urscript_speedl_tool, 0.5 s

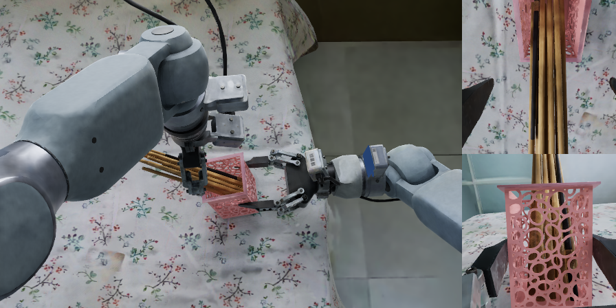R 18 1062 414, -100 -3 -9, -9 0 100, 71. L -52 972 413, 7 100 0, 9 0 -100, 101. Camera 1132, 0 91 41, 100 0 0

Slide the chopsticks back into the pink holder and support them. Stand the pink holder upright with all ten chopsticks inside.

speedl(in_tool([-0.019, 0.000, -0.021, 0.00, 0.00, 0.00]), a=5) # right
rq_move(86) # right
speedl(in_tool([0.036, -0.003, -0.050, 0.00, 0.00, 0.00]), a=5) # left
rq_move(1) # left
